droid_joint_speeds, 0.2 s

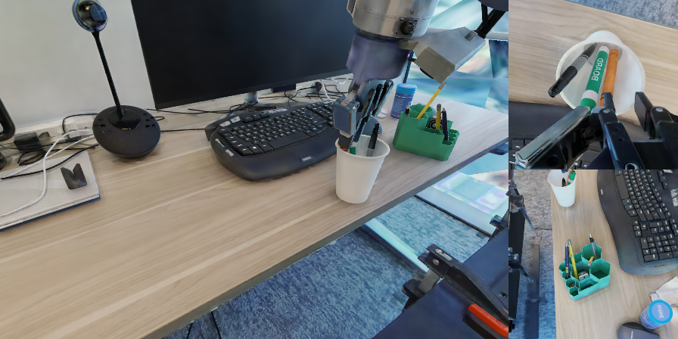R joints -7 19 17 -135 -27 161 17, 541 115 127, 18 -2 -98, -27 96 -7, 26. Camera 254 455 330, 75 -40 -53, -49 -87 -3

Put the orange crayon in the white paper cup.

[0.00, 0.00, 0.00, 0.00, 0.00, 0.00, 0.00, 0.70]
